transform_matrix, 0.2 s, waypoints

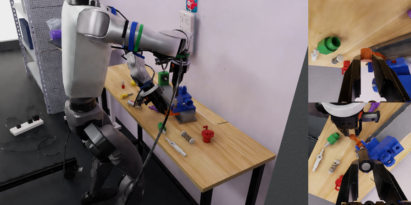R 286 -29 152, -9 10 -99, 69 72 1, 20. L 244 -25 45, 45 -40 -80, 66 75 0, 17. Camera -87 -875 585, 28 83 -48, 95 -32 0
right matrix: -0.717 0.691 -0.091 0.286 0.684 0.723 0.096 -0.029 0.132 0.006 -0.991 0.152; gripper: 0.020
left matrix: -0.596 0.665 0.451 0.244 0.534 0.747 -0.397 -0.025 -0.600 0.004 -0.800 0.045; gripper: 0.017

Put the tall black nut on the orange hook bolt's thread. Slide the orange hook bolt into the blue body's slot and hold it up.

right matrix: -0.706 0.702 -0.089 0.287 0.696 0.712 0.095 -0.030 0.131 0.005 -0.991 0.147; gripper: 0.000
left matrix: -0.596 0.662 0.453 0.244 0.531 0.749 -0.396 -0.025 -0.602 0.005 -0.799 0.046; gripper: 0.000
